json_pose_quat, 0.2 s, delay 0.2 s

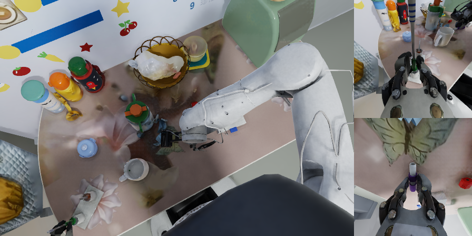R 304 -153 20, -1 -2 -100, 85 -52 0, 20. L 278 384 121, 75 -63 -21, -65 -76 0, 12. Camera 213 -20 914, 22 -14 -97, -54 -84 0
{"right": {"position": [0.304, -0.153, 0.020], "rotation": [0.007, 0.873, 0.488, -0.010], "gripper": 0.020}, "left": {"position": [0.278, 0.384, 0.121], "rotation": [0.216, 0.731, -0.269, 0.589], "gripper": 0.012}}

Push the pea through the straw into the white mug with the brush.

{"right": {"position": [0.303, -0.152, 0.017], "gripper": 0.037}, "left": {"rotation": [0.216, 0.731, -0.268, 0.589], "gripper": 0.000}}
